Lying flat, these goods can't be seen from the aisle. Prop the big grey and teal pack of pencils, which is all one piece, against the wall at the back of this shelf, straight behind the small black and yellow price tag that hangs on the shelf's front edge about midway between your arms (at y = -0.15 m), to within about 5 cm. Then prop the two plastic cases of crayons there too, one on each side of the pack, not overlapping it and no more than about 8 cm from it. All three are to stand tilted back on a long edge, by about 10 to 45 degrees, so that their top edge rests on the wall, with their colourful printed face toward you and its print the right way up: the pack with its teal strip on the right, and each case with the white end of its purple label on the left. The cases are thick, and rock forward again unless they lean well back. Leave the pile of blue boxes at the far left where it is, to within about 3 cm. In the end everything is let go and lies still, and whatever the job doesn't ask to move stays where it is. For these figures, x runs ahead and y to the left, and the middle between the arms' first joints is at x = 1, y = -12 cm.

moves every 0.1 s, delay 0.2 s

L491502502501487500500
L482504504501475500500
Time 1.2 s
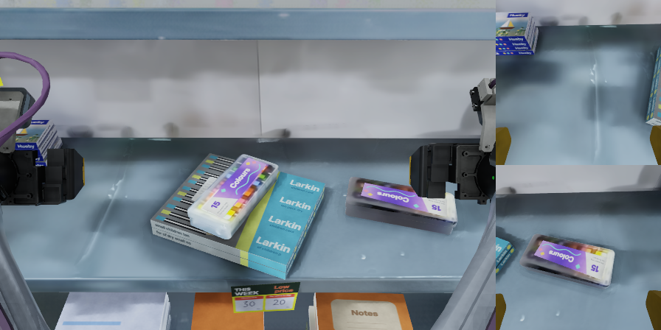C537 R569589361499555583600501500093 L432590361500555584600500500093

L503509511503479499500
L521509516506486498500
L546513521504499498500
L557514523501505498500
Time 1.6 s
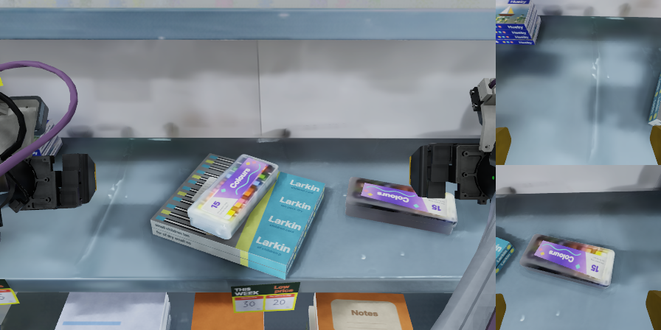C537 R569589361499555583600501500093 L437595363497558581600500504093

L558512528497507500500
L556513532492507502500
L554510535489507504500
L559501534489511503500
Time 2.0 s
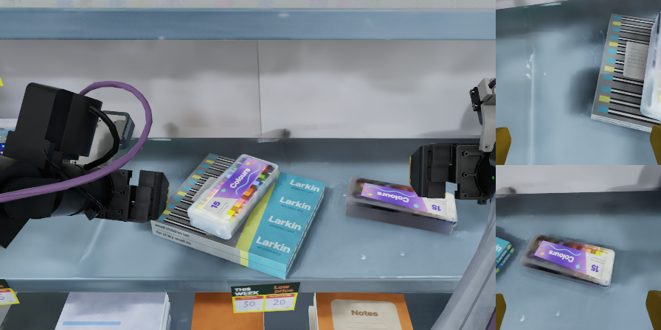C537 R569589361499555583600501500093 L458601366513563577599500484093

L561491533491514501500
L562492529490516500500
L555494522491515499500
L548497515490515500500
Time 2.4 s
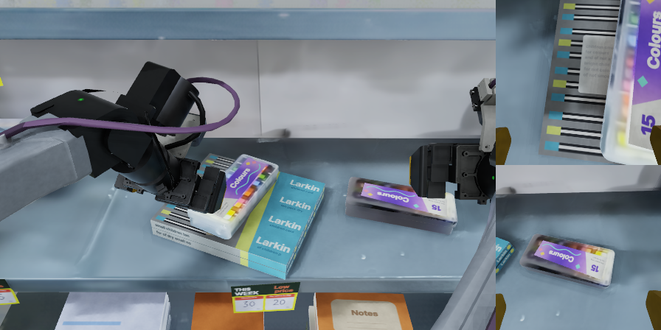C537 R569589361499555583600501500093 L479610378515579559595505469093

L533500506492512500500
L523498501493510500500
L513497497496507500500
L508495496498505500500
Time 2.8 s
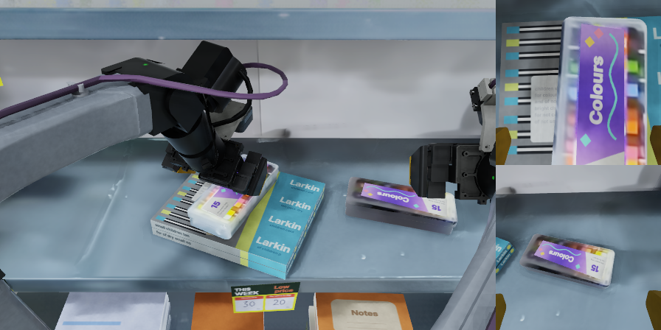C537 R569589361499555583600501500093 L493611384521584549591502458093

L505496496499504500500
L504496497499503500500
L504495497499503500500
L504495498
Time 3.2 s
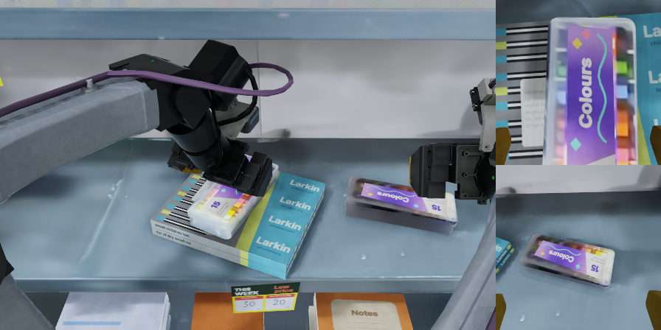C537 R569589361499555583600501500093 L494611384522585547589501455093

L503496498
L502498499
hold
hold
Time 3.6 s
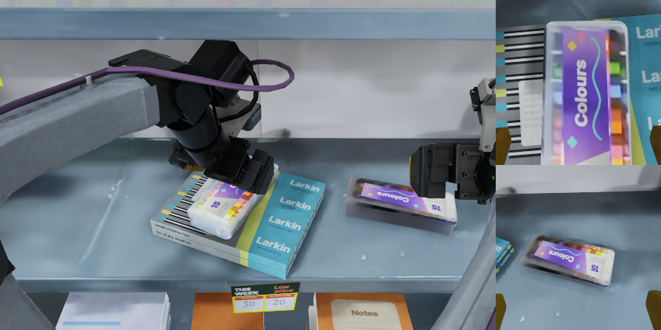C537 R569589361499555583600501500093 L495609384523586546589501454093

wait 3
L504504503501500499500
L508508506502501499500
L507513505
L506517505
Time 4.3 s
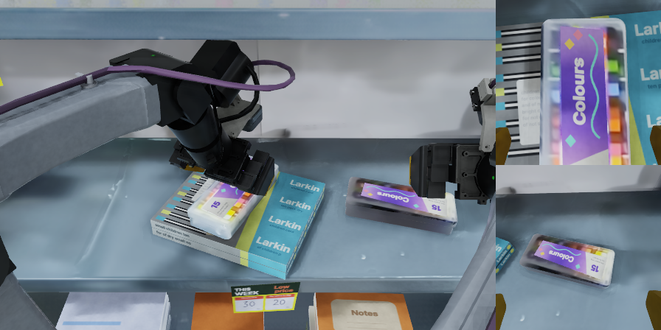C537 R569589361499555583600501500093 L495610383523586545588501453093

L502520503
L501519503501499500500
L501514503
L501510503
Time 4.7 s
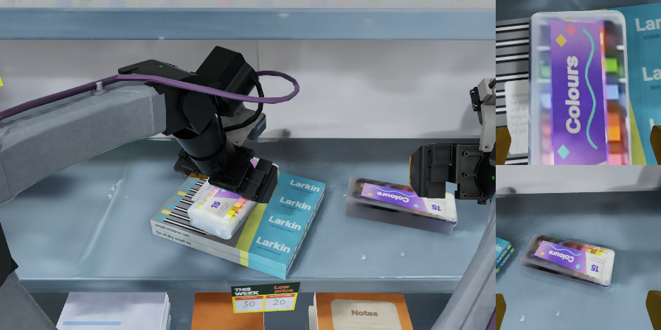C537 R569589361499555583600501500093 L496614383523587544588501452093

L500508503
L500506503
L500504503
L500504502
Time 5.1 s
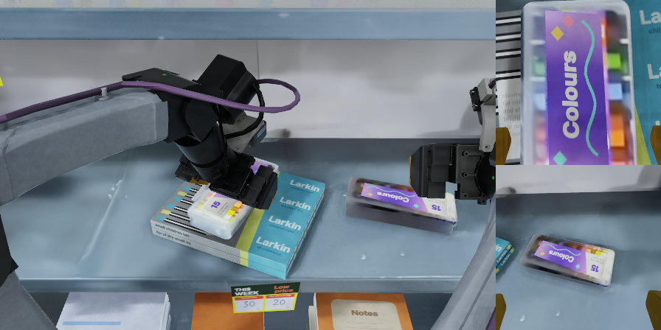C537 R569589361499555583600501500093 L497616383523587544587501452093

L500504502
L500503502
hold
L500497501
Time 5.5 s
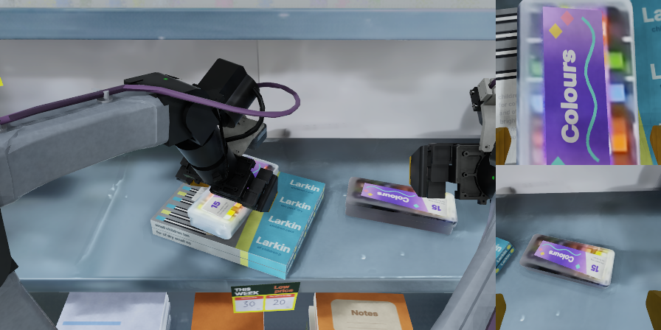C537 R569589361499555583600501500093 L497618383523587544587501452093

L499497500
L498497499
L498498499
hold
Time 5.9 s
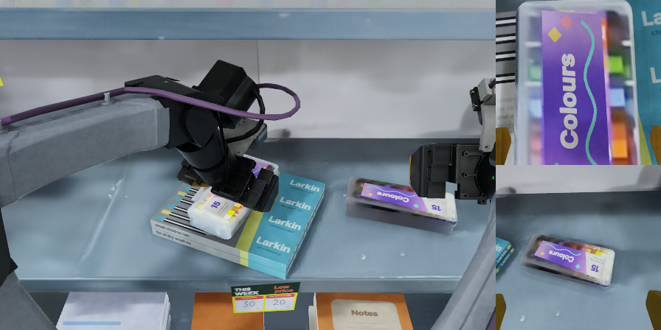C537 R569589361499555583600501500093 L497618384524586545588501452093

hold
L499501500499500500460
L499501501499500500460
L499500500499500500460
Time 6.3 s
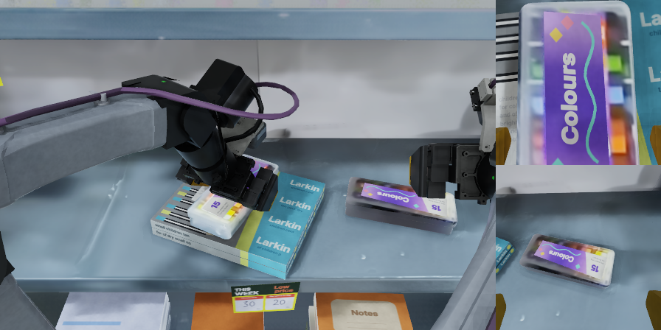C537 R569589361499555583600501500093 L497617384524585546588501452084

L500501500499500500460
L501501500499500500460
L500500500499500500460
hold
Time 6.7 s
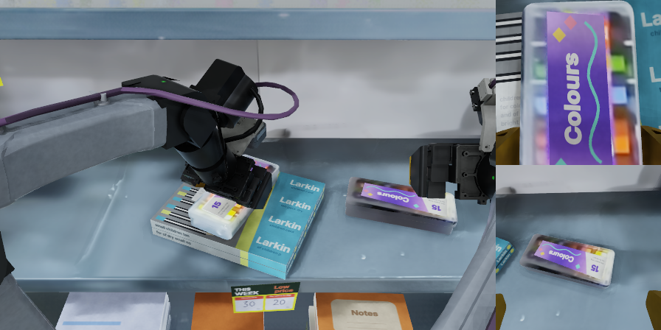C537 R569589361499555583600501500093 L497617384524585546588501452074

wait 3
L498491500
L496481500
L480479503499497501490
L466481508500495500490
L448489510500496501490
L440490507
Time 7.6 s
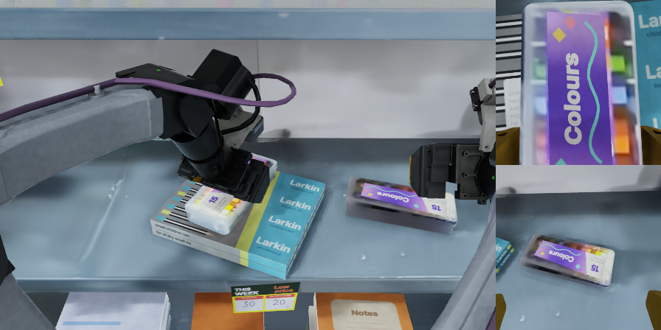C537 R569589361499555583600501500093 L494614384523587544589500454074

L436490507504501500490
L436496507504502500490
L435505508503500501490
L435510509503499501490
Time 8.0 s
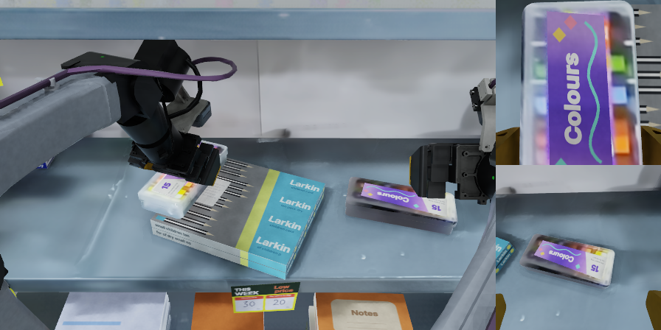C537 R569589361499555583600501500093 L473612389518586547593501463074

L441510510504498501490
L446505513507498500490
L460506515508499500490
L469511514507500500490
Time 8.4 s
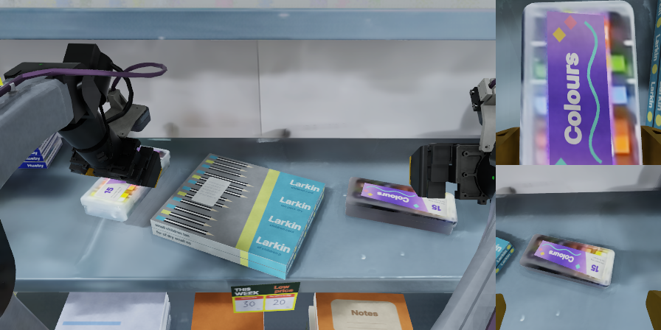C537 R569589361499555583600501500093 L449617391512588546596501474074

L486516511505503500490
L496518509504504500490
L501515508504504500490
L502511508504504500490
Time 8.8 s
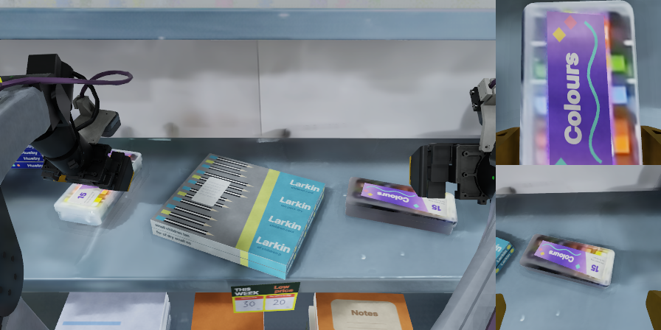C537 R569589361499555583600501500093 L439621393509587548598501478074

L502507508504503500490
L502505508504503499490
L502504507503503499490
L502504505503503499490
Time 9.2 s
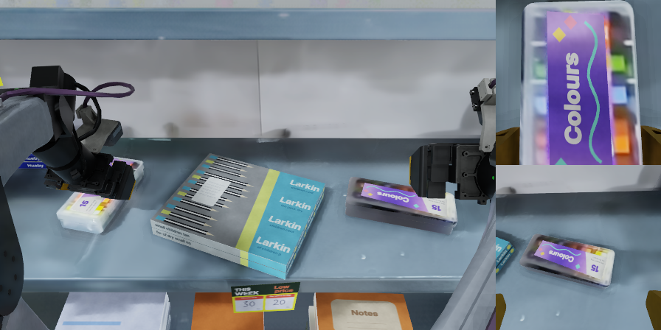C537 R569589361499555583600501500093 L439624393510587548597501477074

L501503505502503500490
L501503505502503500490
L501503504502502500490
L501503504502502500490
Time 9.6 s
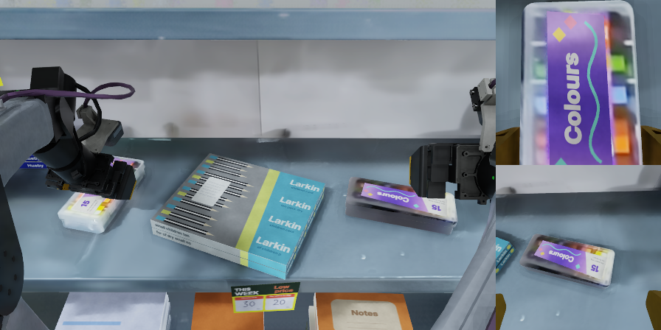C537 R569589361499555583600501500093 L439624393510587548597501477074

L501503504
L500503502
L500502501
hold
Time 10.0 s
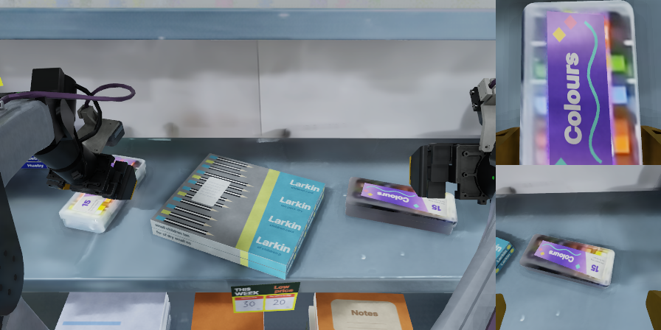C537 R569589361499555583600501500093 L440625394511586550597501476074

hold
hold
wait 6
R507501504501508501500 L499501499499500500519
R515502507501517501500 L500501499499500500519
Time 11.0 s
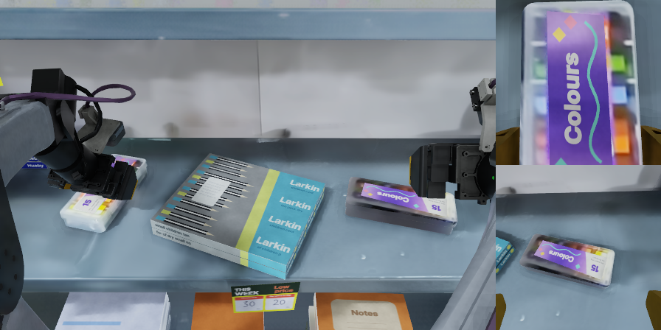C537 R569589361499555583600501500093 L440625395512586550597502475074

R503508514502516503500 L500501499499500500518
R490511518504512503500
R478514522505509505500 L500495499
R477514525505509506500 L500489499
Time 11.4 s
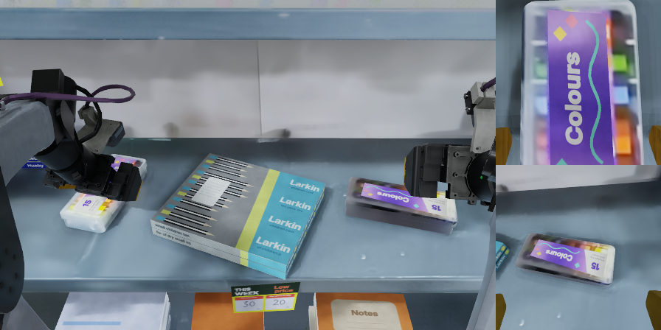C537 R568593364502558582600503496093 L440625395512586550597501475092

R476515526504510508500 L500477499
R475516526503511509500 L501464499
R472517527499511511500 L518456503500503495500
R468519527495511512500 L537458502497506489500
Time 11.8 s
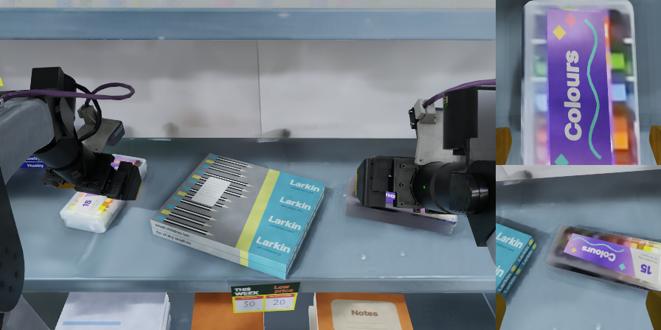C537 R554602369493560579600508502093 L440623394512586549597501475092

R467514529493510511500 L557470505495510485500
R465510530492508509500 L570480507494513483500
R464502531491509511500 L573489508493514483500
R461492532492511514500 L572492510494513483500
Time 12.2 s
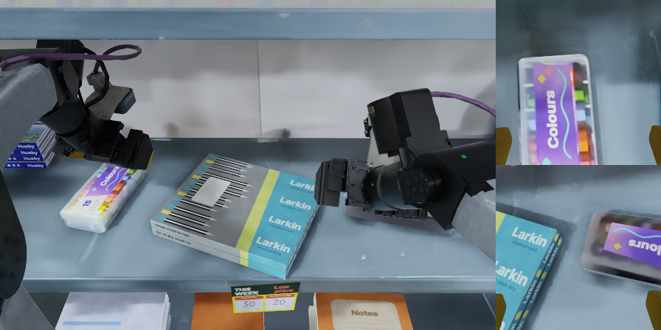C537 R541612376490570570599516499093 L449611398521584549594495467092

R463489530493512515500 L568496511494512485500
R465491526492512515500 L565499510494512486500
R473494519493510513500 L554499511495510488500
R479496512494507511500 L546498511497508490500
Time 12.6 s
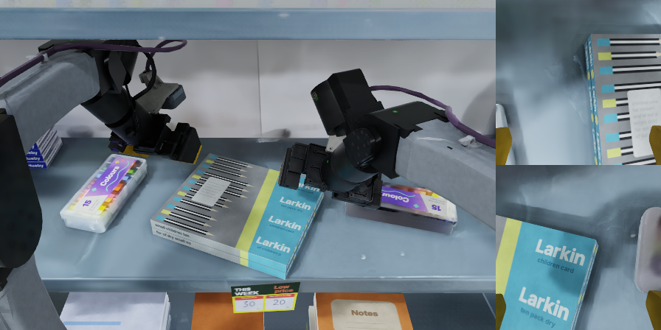C537 R529615385487579560597524490093 L471613401539584537586480454092

R488495504497505507500 L534494510499505492500
R493494501499503505500 L527491508501503493500
R496494499499502503500 L518488507502502494500
R497494500 L513487506502501495500
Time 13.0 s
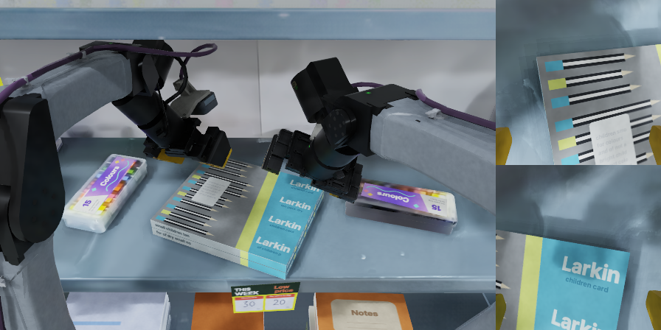C537 R524616389484581556593531482093 L482617403547584527581472448092

R498494500 L510487506503500496500
R498495500 L509488505503500497500
R499497499 L509488505502500497500
L509488504502500497500
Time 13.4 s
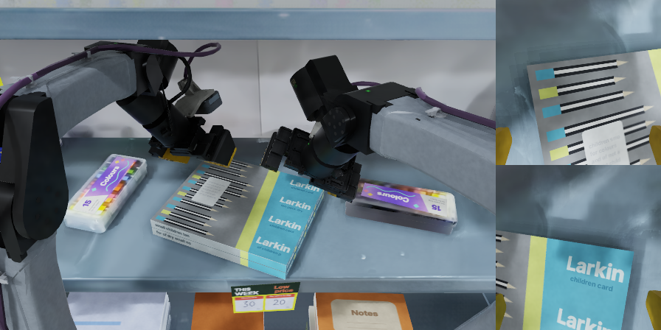C537 R523615390483581557593533481093 L484617403549583527580470447092

L508490504502500497500
L505495502
L502498501
hold
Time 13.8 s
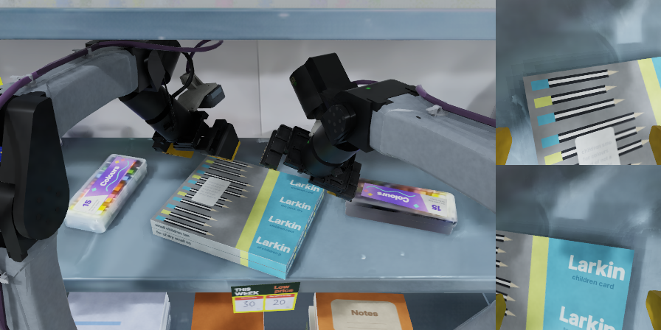C537 R523614389483581556592533480093 L486614404551581528579469447092

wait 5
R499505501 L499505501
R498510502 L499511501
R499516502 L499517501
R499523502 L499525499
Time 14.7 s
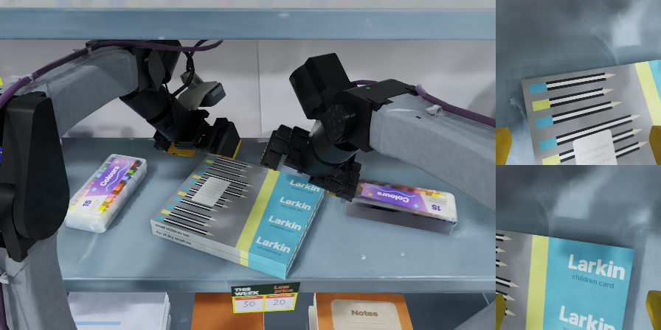C537 R523614389483581556592533480093 L486614405551581529579469447092

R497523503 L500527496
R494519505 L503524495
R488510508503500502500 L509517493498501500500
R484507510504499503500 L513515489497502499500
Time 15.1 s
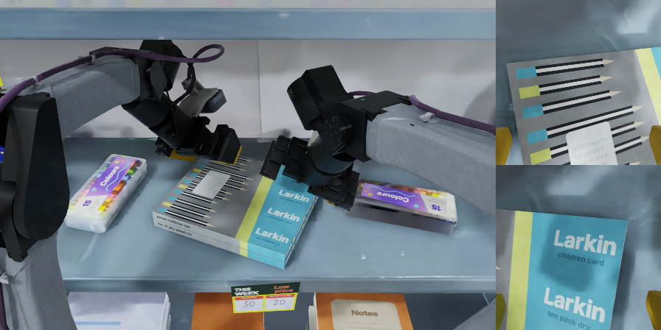C537 R522619389484582555593532480093 L487618406552580530579469447092

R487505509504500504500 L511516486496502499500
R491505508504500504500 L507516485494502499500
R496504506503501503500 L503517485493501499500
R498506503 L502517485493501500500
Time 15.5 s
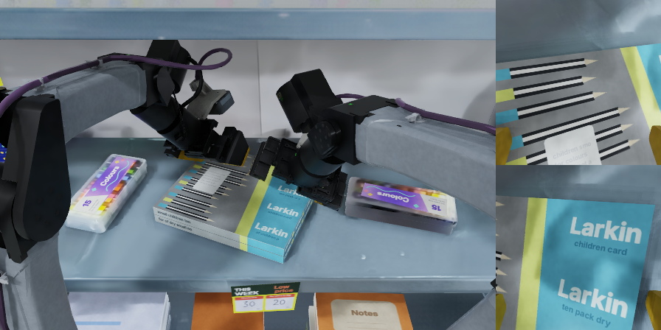C537 R518620391481581556592534482093 L490618406554578531577470444092

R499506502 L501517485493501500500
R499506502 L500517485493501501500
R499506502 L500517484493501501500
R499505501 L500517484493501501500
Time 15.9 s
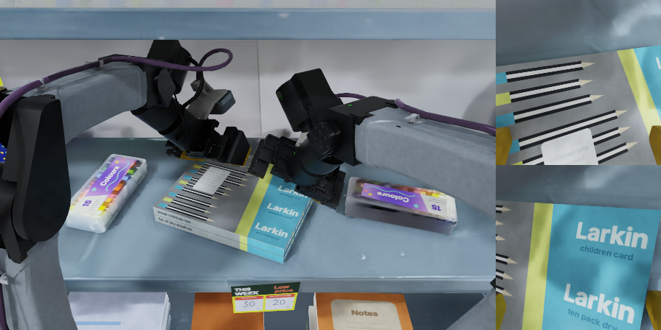C537 R518620391480580557592536483093 L491618406555578532576469444092

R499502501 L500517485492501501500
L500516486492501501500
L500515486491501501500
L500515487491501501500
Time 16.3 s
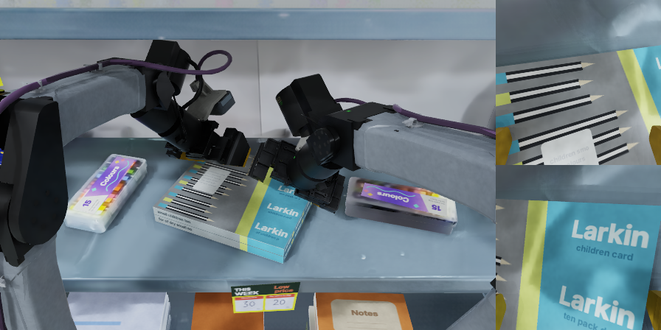C537 R518622391480580557592536482093 L491618406555577533576470443092

L500515486491501501500
L500515486491501501500
L500515486491501501500
L500515487491501501500
L500515487491501501500
L500515486491501501500
L500515486491501501500
R502499500 L500503493496500501500
R506500499 L500490500500500500500
R508499502500500499500 L497487503499500500500
R509497506 L494483505498499501500
R509495510499500497500 L489485511497499502500
R510495514499501496500 L484486518498498503500
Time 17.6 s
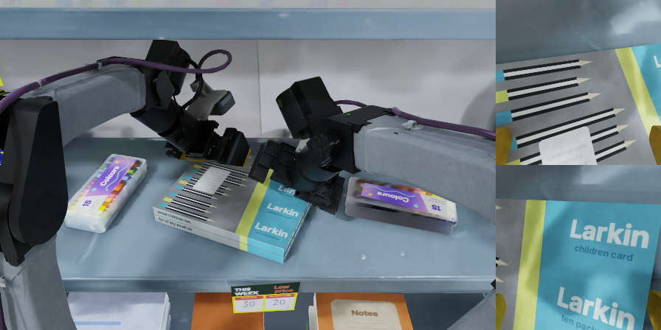C537 R518622392480579558591536482093 L491618406555577531576468443092

R509495515498500495500 L482490520498498504500
R509495513498500495500 L479494519499498504500
R508495509498499496500 L483494513501499504500
R507496504498499496500 L487492509502499503500
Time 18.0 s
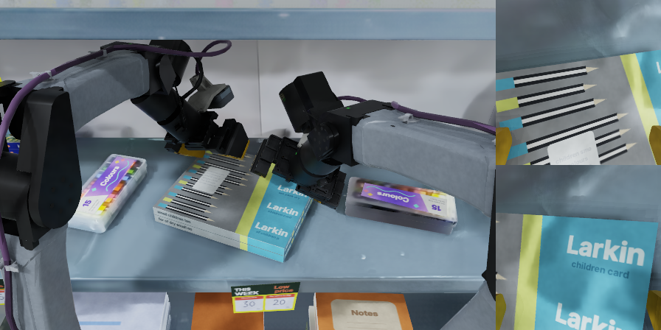C537 R519622395481579558591536481093 L490617409554580527577466446092

R506497501498499496500 L490490507504500503500
R506497500498499496500 L490490508504500502500
R506497500498499496500 L490490509504499502500
R506497500498499497500 L490490509504499502500
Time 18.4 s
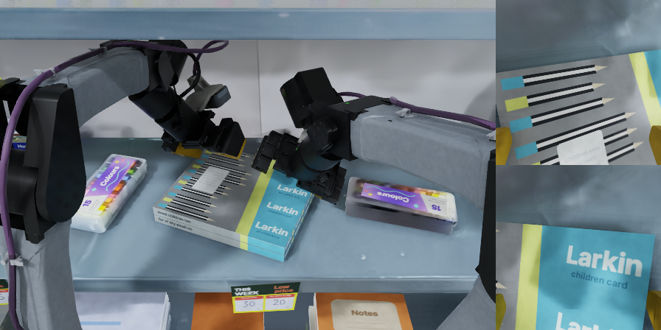C537 R519621397481579558591536480093 L489618410553581525578465447092

R506498500498499497500 L491491508504499502500
R505501498498500497500 L494495506503500502500
R504504497497500498500 L496499503
R503505496497500498500 L498500502
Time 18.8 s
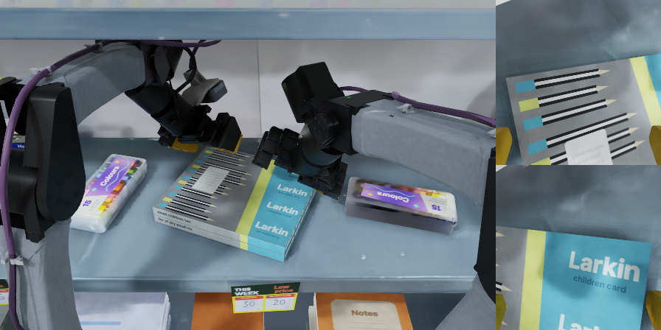C537 R520620398482579558592535481093 L487615411553581527578467447092

R502503498 L498501501
hold
hold
hold
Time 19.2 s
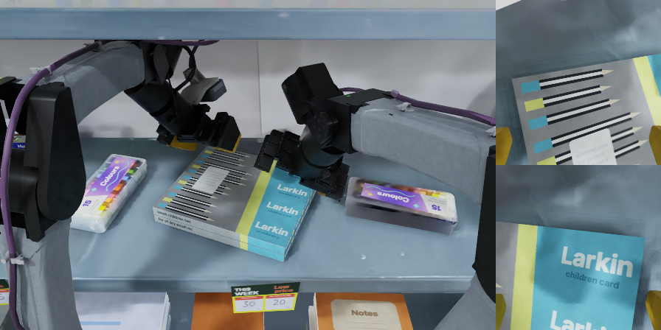C537 R520621397483581556593532481093 L486615412552581528578468446092

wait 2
R500500504 L499503502500499500500
R500500506501499500500 L498507505500498500500
R499501506 L498513505
R498501504 L499518504
R495500504 L503520502
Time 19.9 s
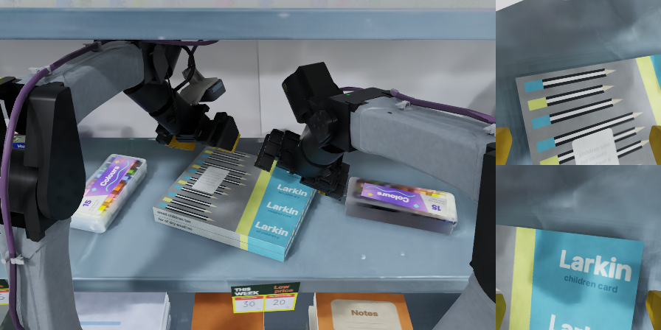C537 R521621397484582555593532480093 L486616412551581528579469447092

R493500504 L506519501
R487499506502498503500 L512513499501500498500
R482498508504497505500 L517509497501501497500
R482495509505497506500 L518507495500501496500
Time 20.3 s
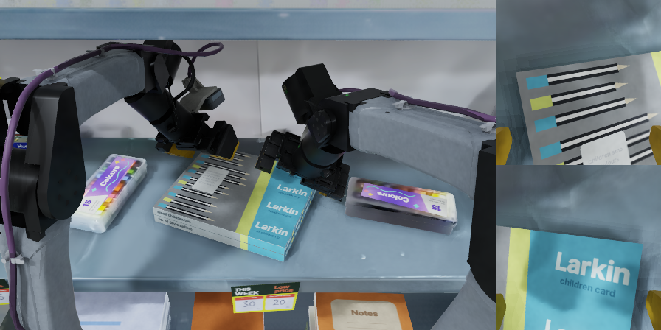C537 R521622398484582555593531480093 L485620412550582527579469448092

R483494508505497506500 L517504495500502496500
R485494505504498505500 L512502497501501496500
R487495505504498504500 L511501497500501496500
R487495505504498504500 L510501496500501496500
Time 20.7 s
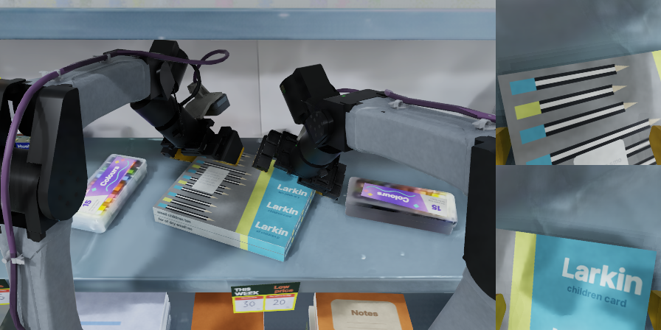C537 R520623399483582555593532481093 L487622411551582527579469447092

R487495505504498504500 L510500496500501496500
R487495505504498504500 L511500496500501496500
R487495505504498504500 L510500496500501496500
R488495505504498504500 L510499496500501496500
